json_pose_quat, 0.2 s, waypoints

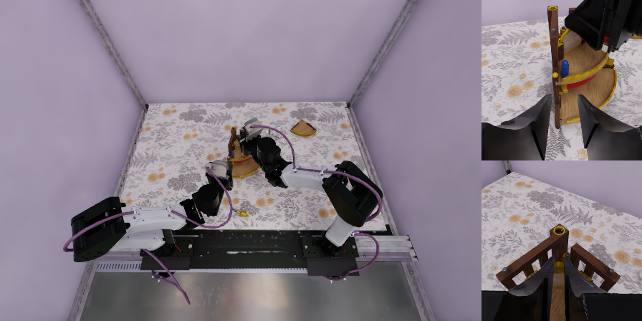R 388 29 192, 84 53 -5, 53 -85 0, 11. L 259 80 170, 97 -24 -4, -24 -97 0, 31. Camera -121 10 858, 51 2 -86, 1 -100 -2
{"right": {"position": [0.388, 0.029, 0.192], "rotation": [0.191, -0.695, -0.202, -0.663], "gripper": 0.011}, "left": {"position": [0.259, 0.080, 0.170], "rotation": [0.084, 0.716, -0.086, 0.688], "gripper": 0.031}}

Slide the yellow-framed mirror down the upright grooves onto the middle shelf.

{"right": {"rotation": [0.190, -0.695, -0.201, -0.663], "gripper": 0.024}, "left": {"position": [0.259, 0.080, 0.169], "rotation": [0.083, 0.716, -0.086, 0.687], "gripper": 0.030}}
